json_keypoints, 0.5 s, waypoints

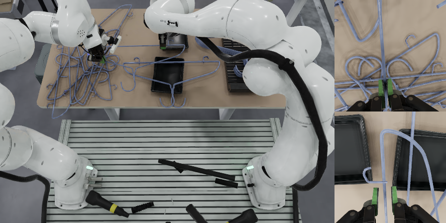R 529 31 100, 0 -1 -100, -100 -2 0, 19. L 446 297 98, 0 -6 -100, -96 29 -1, 4. Camera -192 7 945, 42 0 -91, 0 -100 0
{"right": {"points": [528.8, 31.2, 220.2, 548.4, 30.9, 100.2, 509.0, 30.3, 100.2]}, "left": {"points": [446.4, 304.1, 217.3, 434.4, 300.1, 97.4, 457.4, 293.3, 97.7]}}

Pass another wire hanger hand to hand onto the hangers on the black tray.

{"right": {"points": [528.9, 32.5, 219.8, 538.8, 32.1, 99.8, 518.8, 31.7, 99.8]}, "left": {"points": [446.1, 304.2, 217.3, 436.1, 299.8, 97.4, 455.3, 294.1, 97.7]}}
